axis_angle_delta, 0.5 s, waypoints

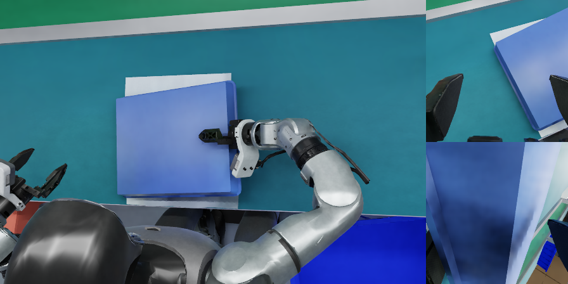R 231 -40 81, 1 77 -63, -7 63 77, 80. L 154 286 227, 75 -29 -60, -33 -94 3, 82. Camera 155 -192 850, 8 20 -98, 5 -98 -20

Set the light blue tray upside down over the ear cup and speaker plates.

right position: -0.2 -0.7 -0.7; rotation: -0.91 0.35 -0.21 1.6; gripper: 8.0
left position: 0.0 0.0 0.0; gripper: 8.2
